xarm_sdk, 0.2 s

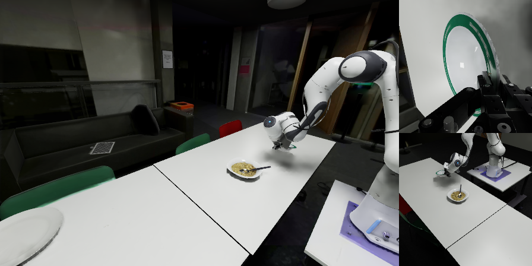R 495 -304 114, -3 -75 -67, 4 67 -75, 12. Camera 154 828 609, 67 -64 -38, -68 -73 3
arm.set_servo_cartesian([495.0, -303.9, 114.3, -131.8, 0.8, 177.2])
arm.set_gripper_position(114)

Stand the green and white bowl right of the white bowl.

arm.set_servo_cartesian([496.6, -341.1, 68.7, -122.9, 1.8, 176.9])
arm.set_gripper_position(3)
